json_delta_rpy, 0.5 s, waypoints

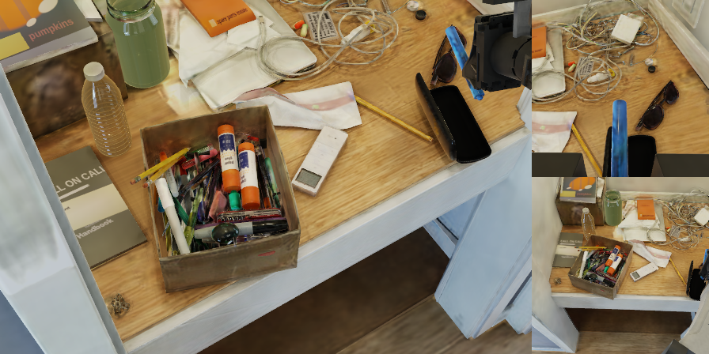R 567 -267 165, 82 -11 -57, -19 -98 -8, 13. Camera 72 322 940, 50 -25 -83, -45 -89 0

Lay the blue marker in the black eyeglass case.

{"arm": {"position": {"x": -4.1, "y": -20.8, "z": -63.1}, "rotation": {"roll": 0.8, "pitch": 3.2, "yaw": 0.4}, "grip": 0.00}}
